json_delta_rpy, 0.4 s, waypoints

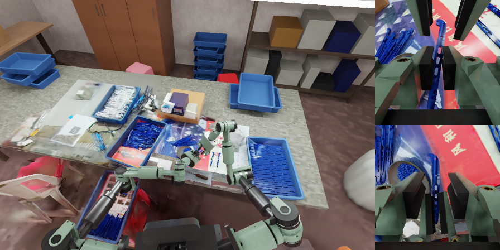R 566 -172 102, 20 25 -95, -79 -53 -30, 26. L 549 -139 89, 62 -35 -71, -70 -66 -28, 9. Camera -127 -47 1181, 65 -4 -76, -9 -100 -3

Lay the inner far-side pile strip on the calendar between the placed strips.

{"right": {"position": {"x": 6.9, "y": 3.7, "z": -18.6}, "rotation": {"roll": -0.3, "pitch": 0.4, "yaw": 0.1}, "grip": 0.36}, "left": {"position": {"x": -0.4, "y": 0.5, "z": 0.6}, "rotation": {"roll": -0.4, "pitch": -0.1, "yaw": -0.2}, "grip": 0.00}}
